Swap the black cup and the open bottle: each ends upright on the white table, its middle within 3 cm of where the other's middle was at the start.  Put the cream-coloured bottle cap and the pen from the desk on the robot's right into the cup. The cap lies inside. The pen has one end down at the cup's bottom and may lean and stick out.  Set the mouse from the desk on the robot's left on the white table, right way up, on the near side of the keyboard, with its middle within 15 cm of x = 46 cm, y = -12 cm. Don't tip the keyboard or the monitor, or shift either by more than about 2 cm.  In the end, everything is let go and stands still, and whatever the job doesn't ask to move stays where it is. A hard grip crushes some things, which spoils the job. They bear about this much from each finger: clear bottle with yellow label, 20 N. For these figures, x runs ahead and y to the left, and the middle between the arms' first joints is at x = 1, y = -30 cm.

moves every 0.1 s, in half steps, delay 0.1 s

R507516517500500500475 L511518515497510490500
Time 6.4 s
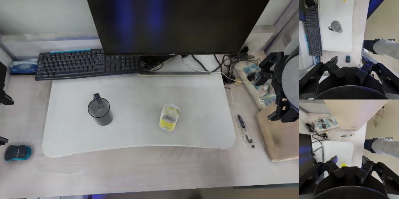C565 R573613300502600497510496401085e585535184 L421611285502600500514500401085e435534167

R514532535501498498475 L522534531494518481500
R523550554501498498478 L534552549491528471500
R532564565500498497488 L541566564488534465500
R536572570499496494500 L542572572487536463500
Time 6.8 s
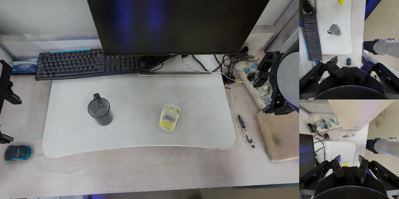C565 R574616305502600499509498400061e585533187 L424615287509600498505497400085e433532172

R537574571497496493500 L543574578485536462500
R536572573497496493500 L543574578486538461500
R537568576499496494500 L543572580486538461500
R537566578499494494500 L540572581488538462500
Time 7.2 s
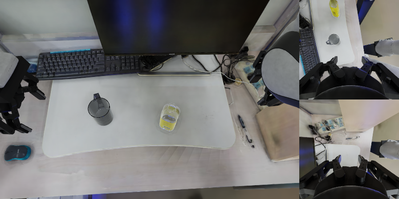C565 R579627315504600499510499401059e584528201 L431627297528595487483491402085e429527193

R537564578499494494500 L540572578487538463500
R537566578499494494500 L541572576485538462500
R537566578499496494500 L542570575484538461500
R537568578499496494500 L542570575485538460500
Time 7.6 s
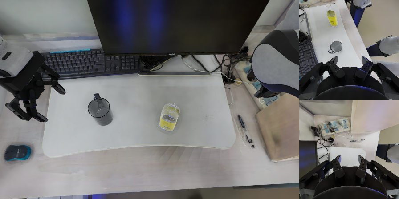C565 R583636325506600500511499401059e583526216 L437637306541588475464490407085e428527215

R537568578499496494500 L540570575486540461500
R537568578499494494500 L540572575486540461500
R537570578499494494500 L540572575486538461500
R537570578499494494500 L541572576485538460500
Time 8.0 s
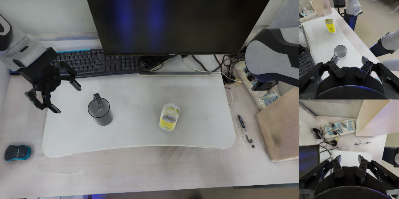C565 R587645335508600501512500401059e583527230 L443647315550578461446493416085e429534238

R537572578499494494500 L541572576485538460500
R538576577499494494500 L533556563489530467500
R541580574499494494500 L523542551491522474500
R540582568499494494500 L515524538494514481500
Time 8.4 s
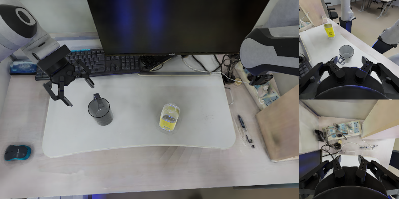C565 R591655345509600501514500401059e583530244 L448656323552568449432496426085e430545255

R540586561499494494500 L509508526496508485500
R541590556501492496500 L506498516498504489500
R541590549500490497500 L505494511500502490500
R540586541500490497500 L505494506500502490500
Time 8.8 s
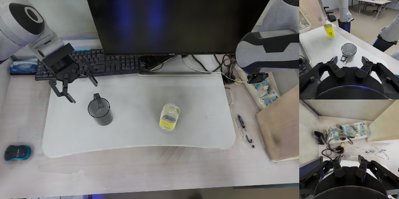C565 R595665351510599501515500401059e583534255 L448658326552566446430497429085e430550261

R535576533500490497500 L506496502499500492500
R530564527500492497500 L506498502499500492500
R524552522500492497500 L504502501499500494500
R520542520500492497500 L503502502
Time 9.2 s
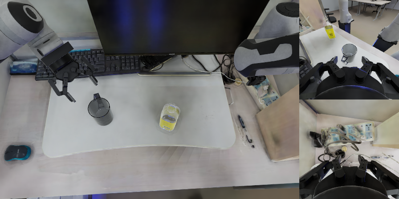C565 R600676355510599501518499402059e585539265 L449657326554564446430499429085e429550261

R517534517501494498500
R517530514501494498500
R516524512
R515524511
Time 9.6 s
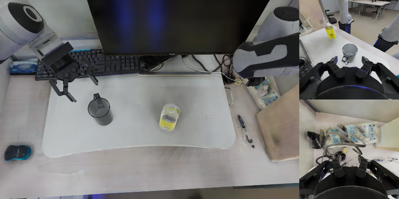C565 R601680356510599501520499402059e585542268 L449657326555564446430500429085e429551262

R515524511
R513526509
R511522508
R510518507
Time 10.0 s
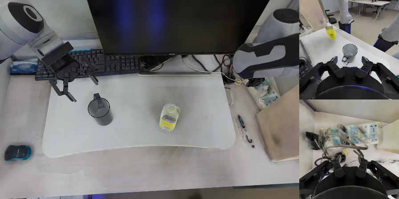C565 R602682357510599501520499402059e586543270 L449657326555564446430500429085e429551262

R510514507
R508510506
R508508506
R505506504
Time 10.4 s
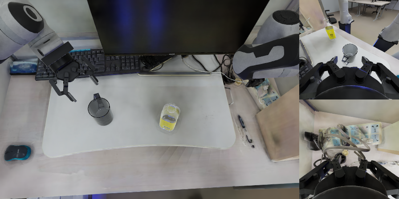C565 R603683358511599502521499402059e586544271 L449657326555564446430500429085e429551262

R503502502
hold
hold
hold
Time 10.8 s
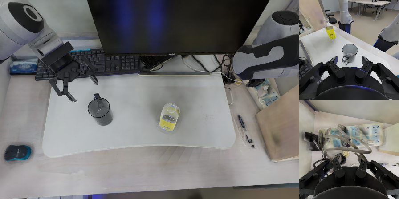C565 R603684358511599502522499402059e586545272 L449657326555564446430500429085e429551262

hold
R494522501500504500500 L517518480500504500500
R490546503500508497500 L533536465500510500500
R489550505500510497500 L535538461500510500500
R490556510500510497500 L537544462502512501500
R493556517500506500500 L532542466503510502500
R497548518 L523540472506508502500
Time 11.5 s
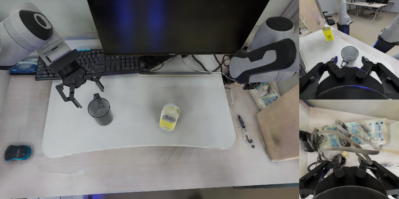C565 R602690358511599501520499402059e586548276 L454661321553562442427499432085e431551262

R497542515 L518536476506506502500
R497532510 L514532478506504502500
R497524508501506498500 L512530479506502502500
R498514506501506498500 L515528479506502502500
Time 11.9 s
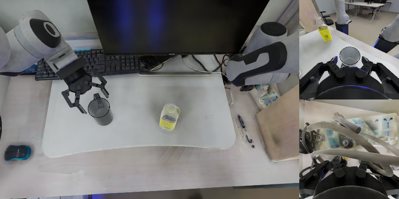C565 R602697360511599501520499402059e586552280 L457666318552562441425499433085e432551262

R496506505501506498500 L517528480506502502500
R496502505 L517522483506502502500
R495500504 L515518486506502502500
R496500502500506500460 L511512491506500502500
